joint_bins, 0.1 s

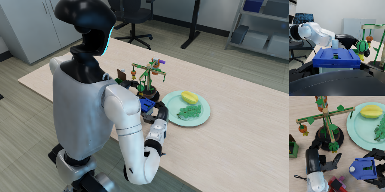R joints 3 -37 14 -22 19 3 0, 191 -58 118, -3 100 3, 100 3 2, 47, tips -36 55 134, -38 110 127, -59 42 53. L joints -7 0 -21 -22 9 36 34, 264 34 97, 52 -83 -17, 85 53 -1, 38, tips 26 60 119, 27 106 122, 54 44 49. Camera -220 -413 694, 55 48 -68, 66 -75 0

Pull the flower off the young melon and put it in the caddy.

128 128 128 128 128 128 128 0 128 128 128 128 128 128 128 128 128 128 128 128 128 128 128 128 104 128 128 128 128 128 128 128 128 128
